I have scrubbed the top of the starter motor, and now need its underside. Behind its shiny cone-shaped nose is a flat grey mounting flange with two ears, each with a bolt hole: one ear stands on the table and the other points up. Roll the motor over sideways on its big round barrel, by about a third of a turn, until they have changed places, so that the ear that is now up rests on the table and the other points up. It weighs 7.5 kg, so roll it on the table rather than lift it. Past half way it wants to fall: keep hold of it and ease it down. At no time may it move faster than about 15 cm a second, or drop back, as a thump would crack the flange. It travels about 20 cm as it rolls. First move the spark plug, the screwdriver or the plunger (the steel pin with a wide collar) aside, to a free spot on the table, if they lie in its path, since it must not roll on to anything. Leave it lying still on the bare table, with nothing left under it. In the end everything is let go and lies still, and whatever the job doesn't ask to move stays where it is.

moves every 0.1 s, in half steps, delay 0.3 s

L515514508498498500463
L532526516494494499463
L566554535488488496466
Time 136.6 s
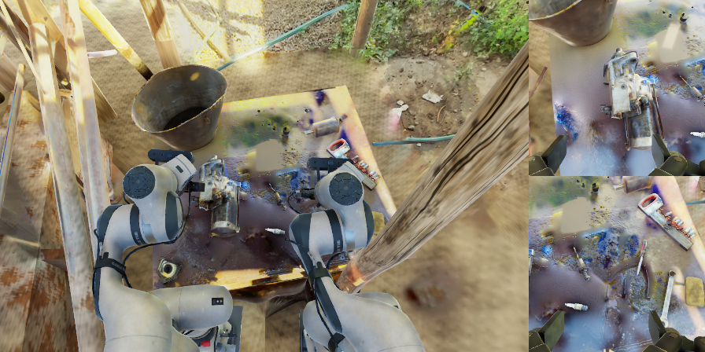C558 R541724373503589546600499495089e558672224 L434721379501587549600502494089e448674228

L596574553487484494475
L618592568483480494485
L629604578479478491494
L635608580477476491500
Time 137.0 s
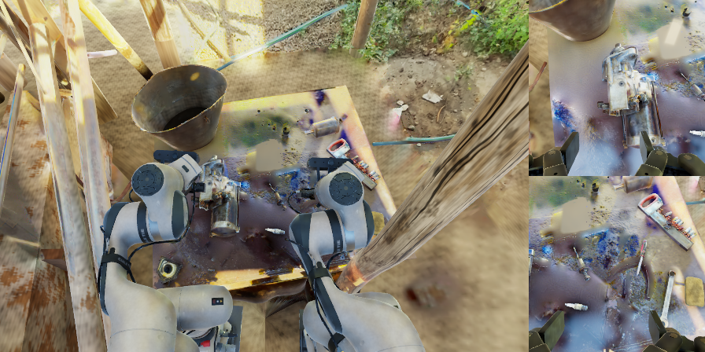C558 R541724373503589546600499495089e558672224 L438725380499589546600503496063e449671231

L638604585477476489500
L641602589477476489500
L643602592477476489500
L639606593477474489500
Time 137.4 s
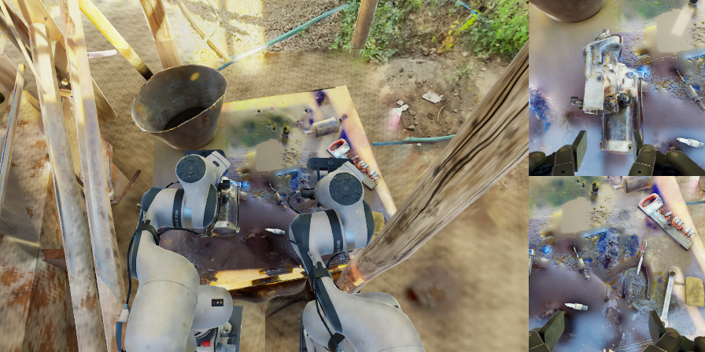C558 R541724373503589546600499495089e558672224 L454740388496593537600502506052e451659246

L635608595477474489500
L629614594477474489500
L625620593477474489500
L621628593477474489500
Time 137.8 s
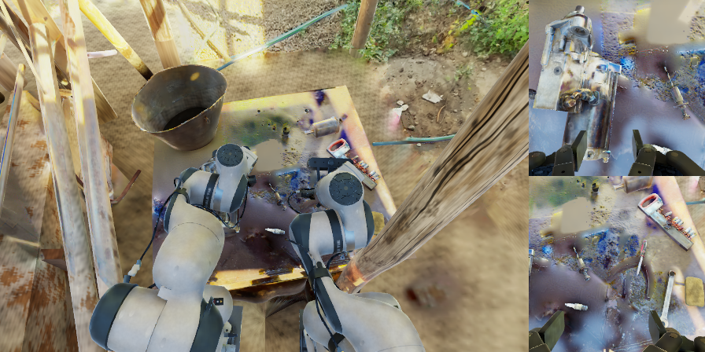C558 R541724373503589546600499495089e558672224 L474756397495596526599500517052e454649271

L617634590477474489500
L617640590478474487500
L616644586478474487500
L605630576479476489500
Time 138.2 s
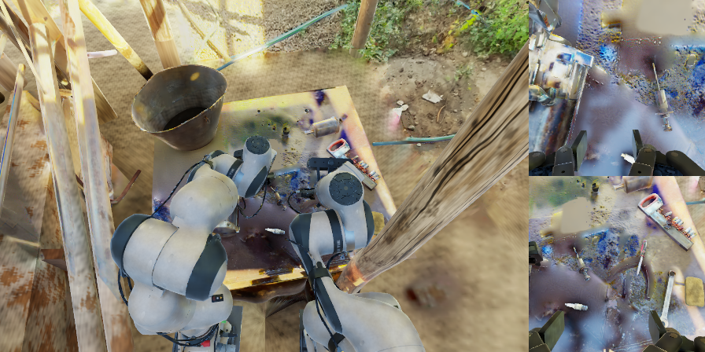C558 R541724373503589546600499495089e558672224 L489773406495599515596501528052e454648302

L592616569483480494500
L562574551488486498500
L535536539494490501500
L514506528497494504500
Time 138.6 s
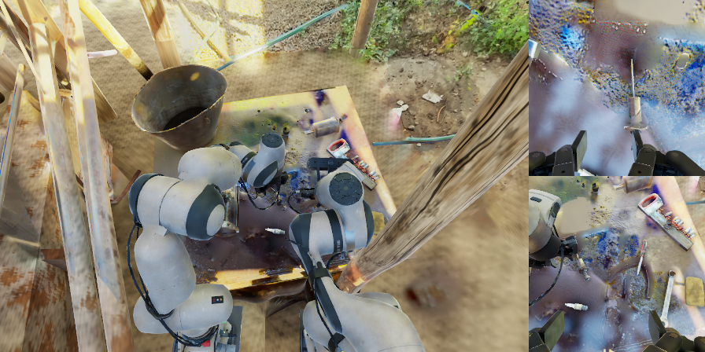C558 R541724373503589546600499495089e558672224 L504793415500600504592499538052e450657331

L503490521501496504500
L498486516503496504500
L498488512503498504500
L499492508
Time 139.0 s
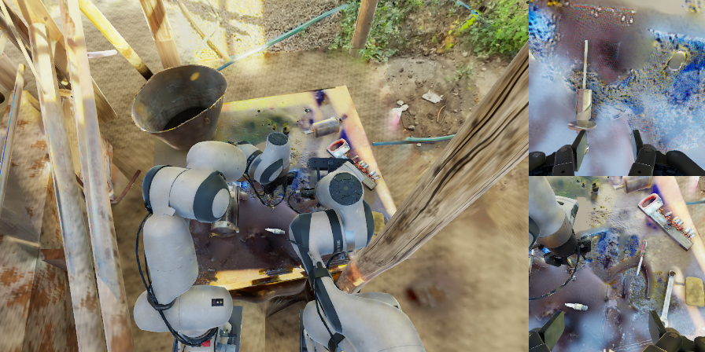C558 R541724373503589546600499495089e558672224 L510801419502600499591499542052e451666342

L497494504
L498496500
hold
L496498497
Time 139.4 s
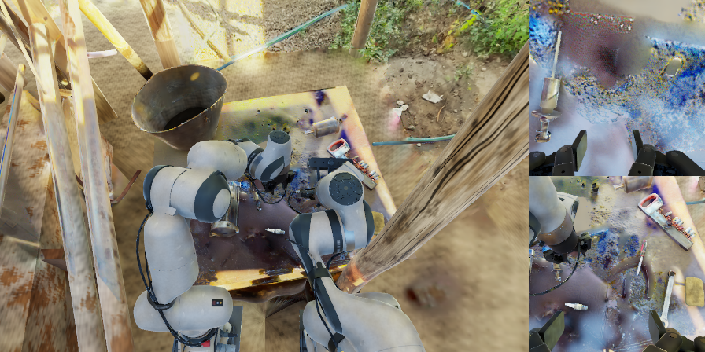C558 R541724373503589546600499495089e558672224 L511800420501600500590499543052e452666342

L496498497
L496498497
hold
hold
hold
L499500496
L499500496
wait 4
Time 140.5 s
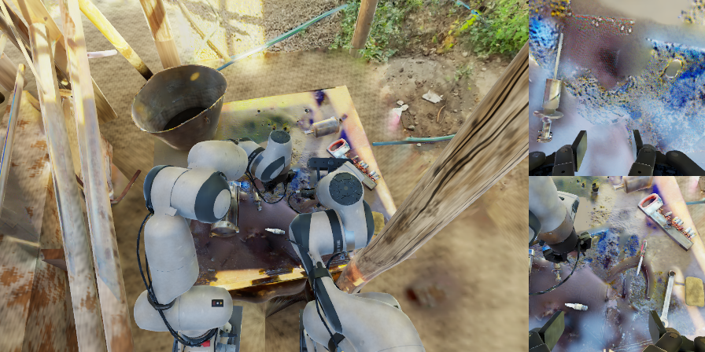C558 R541724373503589546600499495089e558672224 L510800421500600500590500543052e452666342

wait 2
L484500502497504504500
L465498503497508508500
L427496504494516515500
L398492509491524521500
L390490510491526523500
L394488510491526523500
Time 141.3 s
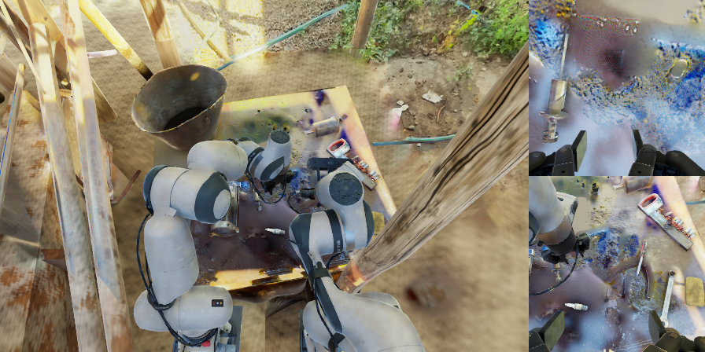C558 R541724373503589546600499495089e558672224 L508800420497600499591503542052e452665341

L429510507492520515500
L461530503495514507500
L482560500496508501500
L490586499496506499500
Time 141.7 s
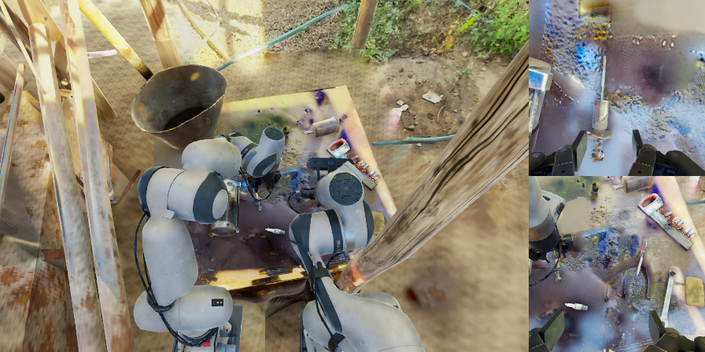C558 R541724373503589546600499495089e558672224 L492799421486599496593515532052e450664340

L496596501498506498500
L501596504
L507578507
L509560507
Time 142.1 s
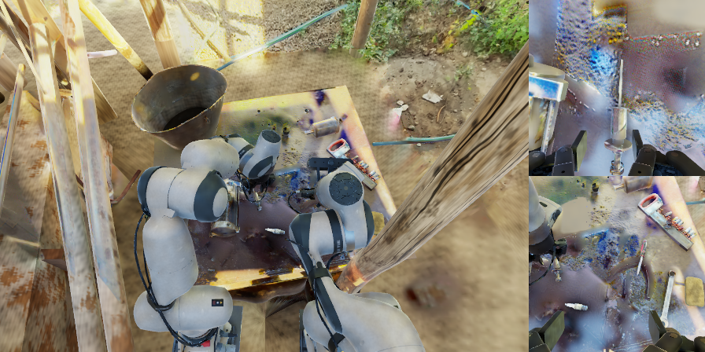C558 R541724373503589546600499495089e558672224 L486804420482598495594519529052e450665342

L513538510
L515526512
L514518514
L514516514
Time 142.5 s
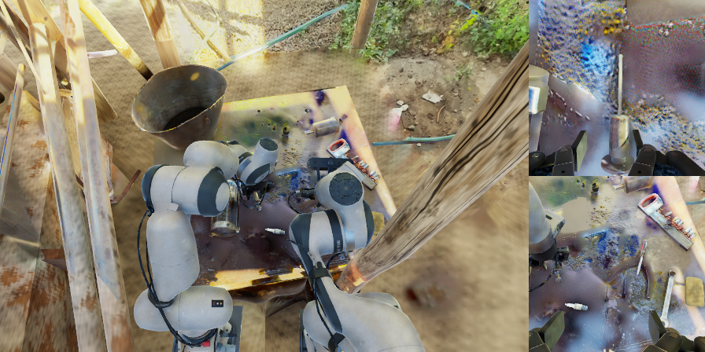C558 R541724373503589546600499495089e558672224 L484813419482598494594519527052e450669346

L514516514503498496460
L512516514503498496460
L513516512501500496460
L509514509500500498461
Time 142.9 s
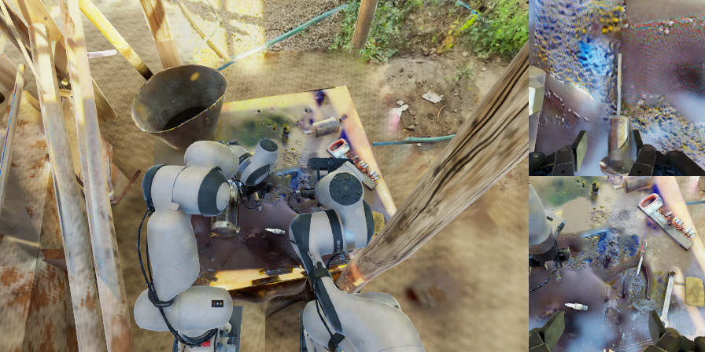C558 R541724373503589546600499495089e558672224 L484814419482598494594519527051e450670347

L505510507500500500470
L503504504500500500478
L502504502500500500478
L500504500498500500478
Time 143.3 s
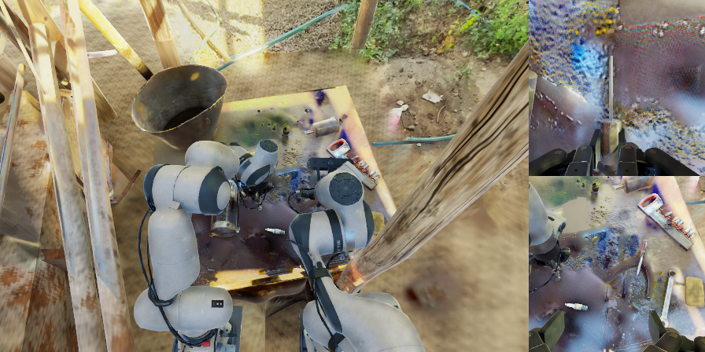C558 R541724373503589546600499495089e558672224 L486815420483598495595517527022e450671348

L500504498
L500504498
L500504498
L500504498
L500504498
L499504496
L499504496
L499504496
L499504496
L499504496
